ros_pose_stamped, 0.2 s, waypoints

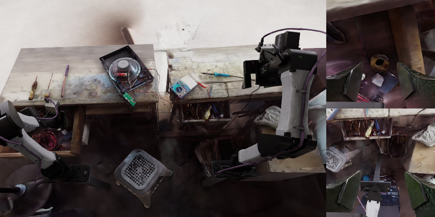R 279 -439 313, 47 1 -88, 3 -100 0, 87. L 312 520 -53, 69 -21 -69, -23 -97 7, 66. Camera -152 -49 933, 47 -2 -88, -3 -100 0
right_pose: {position: {x: 0.2785, y: -0.4388, z: 0.3130}, orientation: {x: -0.971, y: -0.013, z: -0.240, w: 0.001}}
right_gripper: {position: 0.0870}
left_pose: {position: {x: 0.3119, y: 0.5201, z: -0.0531}, orientation: {x: 0.915, y: -0.095, z: 0.385, w: 0.077}}
left_gripper: {position: 0.0660}

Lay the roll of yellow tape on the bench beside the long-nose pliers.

right_pose: {position: {x: 0.2784, y: -0.4388, z: 0.3131}, orientation: {x: -0.971, y: -0.012, z: -0.240, w: 0.002}}
left_pose: {position: {x: 0.3119, y: 0.5200, z: -0.0535}, orientation: {x: 0.915, y: -0.095, z: 0.385, w: 0.077}}
left_gripper: {position: 0.0659}
